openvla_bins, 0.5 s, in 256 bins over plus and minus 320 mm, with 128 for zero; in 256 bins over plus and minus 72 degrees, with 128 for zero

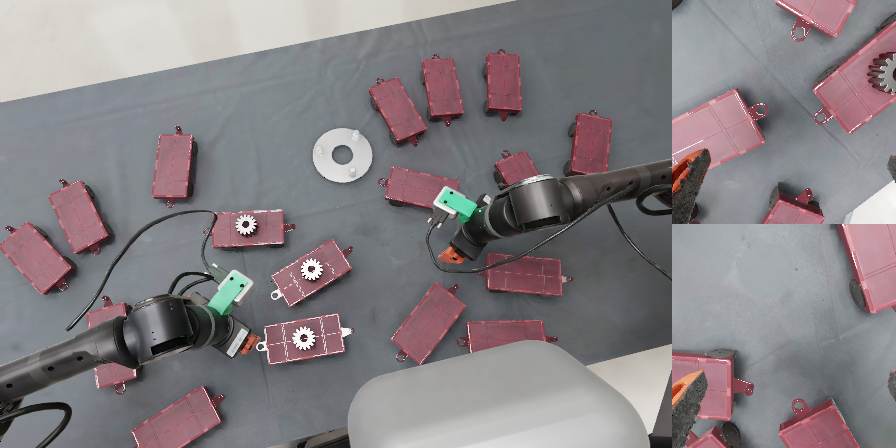R 229 22 797, -20 18 96, 60 -76 26, 98. L -180 169 731, 12 19 98, 84 50 -20, 99. Camera 923, 0 -29 -96

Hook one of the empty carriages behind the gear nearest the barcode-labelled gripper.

106 94 160 141 100 104 253 123 98 141 140 148 162 255
